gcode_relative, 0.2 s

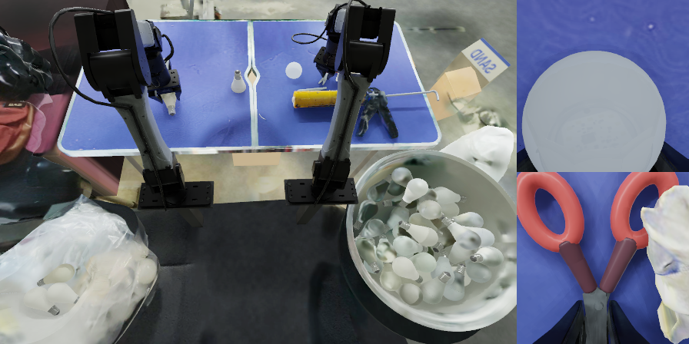R 452 -294 224, 17 -11 -98, -55 -84 0, 17. L 342 262 239, 4 1 -100, 20 -98 0, 55. Camera -256 1 938, 41 -4 -91, -4 -100 2

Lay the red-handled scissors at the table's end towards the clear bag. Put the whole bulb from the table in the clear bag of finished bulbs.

T1 G91 G1 X0.3 Y0.0 Z0.0 A0.0 B0.0 C0.0 S11.9
T2 G91 G1 X0.0 Y0.0 Z0.0 A0.0 B0.0 C0.0 S49.1
